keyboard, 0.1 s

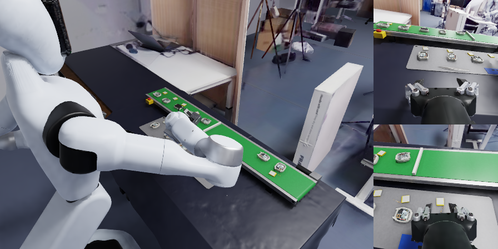R 81 804 926, 40 82 42, 72 1 -69, 47. L -254 819 1044, 74 52 43, 59 -17 -79, 90. Camera 854, 0 58 82, 100 -1 0

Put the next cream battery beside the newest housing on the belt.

R> d1 r2 x1
